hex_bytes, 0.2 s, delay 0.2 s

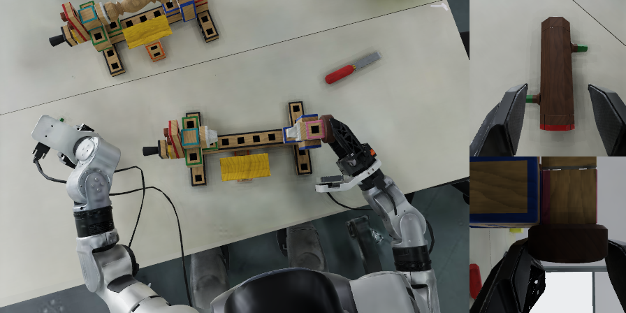R 175 697 177, -59 -12 80, 2 -99 -14, 51. L -336 773 166, -62 72 31, 45 0 89, 50. Camera 834, 0 99 17, 100 0 0

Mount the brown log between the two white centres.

800800800800800800E2F7F47F181E8098087DE61E
